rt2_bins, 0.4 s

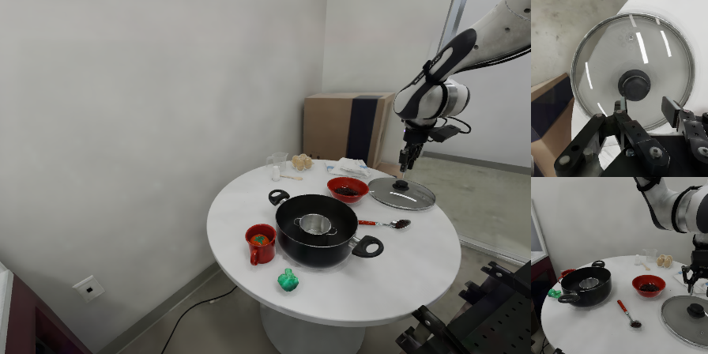R 578 -381 121, -1 0 -100, -18 98 1, 46. Camera 137 403 501, 82 -33 -47, -40 -91 -7

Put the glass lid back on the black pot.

0 129 127 106 127 127 128 0
